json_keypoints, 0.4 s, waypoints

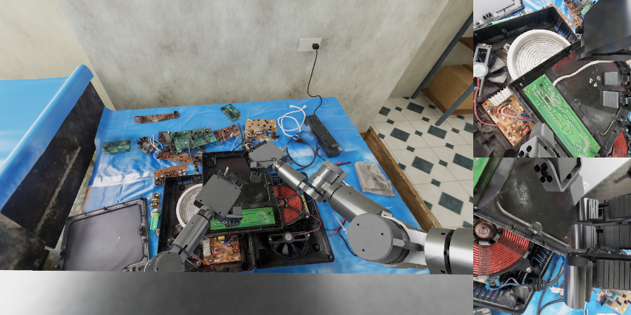R 560 -68 131, -11 9 -99, -99 -2 11, 0, tips -61 -84 119, -59 -90 114, -32 -96 99, -6 -90 64. L 392 37 184, -6 1 -100, 100 -2 -6, 89, tips -60 65 141, -78 164 130, -56 190 129, -11 105 33. Base. Camera 59 0 860, 62 1 -78, 1 -100 -1
{"right": {"points": [573.2, -78.7, 249.4, 570.1, -67.8, 129.5, 550.2, -68.3, 131.7], "thumb": [-61.2, -84.5, 118.8], "index": [-58.6, -90.4, 113.9], "middle": [-31.8, -95.7, 99.1], "ring": [-5.5, -90.2, 64.5]}, "left": {"points": [399.5, 35.9, 303.4, 446.4, 36.2, 180.2, 337.7, 37.9, 187.0], "thumb": [-59.9, 64.5, 140.6], "index": [-78.3, 163.9, 130.2], "middle": [-56.3, 189.7, 129.0], "ring": [-10.9, 104.7, 32.5]}, "base": [0.0, 0.0, 0.000]}

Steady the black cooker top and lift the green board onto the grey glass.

{"right": {"points": [573.2, -78.7, 240.3, 570.0, -67.8, 120.5, 550.1, -68.3, 122.6], "thumb": [-61.1, -84.1, 119.1], "index": [-58.5, -90.2, 113.7], "middle": [-31.8, -95.4, 98.7], "ring": [-5.6, -90.0, 63.8]}, "left": {"points": [402.1, 27.4, 283.2, 450.7, 27.4, 160.0, 338.6, 29.0, 167.0], "thumb": [-59.7, 64.8, 140.4], "middle": [-55.8, 188.8, 129.1], "ring": [-11.0, 104.7, 32.3]}, "base": [-0.2, -0.1, 0.000]}
